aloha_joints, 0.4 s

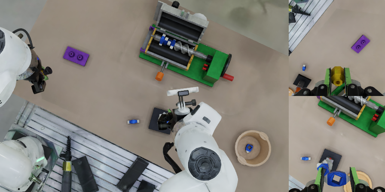R joints 61 -24 -14 -129 -13 128 20, 382 -46 287, 33 23 -91, 56 -83 0, 43. L joints 0 -44 -6 -129 -5 85 -139, 303 356 344, 0 0 -100, 72 70 0, 23. Camera 275 16 1325, 10 5 -99, 44 -90 0
[-0.009, -0.776, -0.097, -2.250, -0.079, 1.490, -2.434, 0.26, 1.065, -0.412, -0.238, -2.257, -0.232, 2.234, 0.350, 0.49]

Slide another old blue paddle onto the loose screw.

[-0.009, -0.776, -0.097, -2.250, -0.079, 1.490, -2.434, 0.00, 1.064, -0.400, -0.194, -2.245, -0.240, 2.222, 0.433, 0.03]
